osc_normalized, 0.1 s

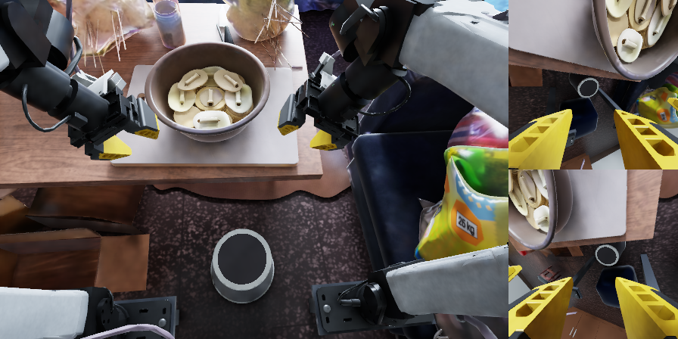R 280 -115 584, 4 41 -91, -24 -88 -40, 56. L 283 171 584, 5 -42 -91, 24 -88 42, 54. Camera 15 3 983, 45 -7 -89, -8 -100 4

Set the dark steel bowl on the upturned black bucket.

[0.091, 0.012, 0.014, -0.001, -0.022, 0.030, -0.17, 0.099, 0.016, 0.012, -0.002, -0.031, -0.030, -0.12]
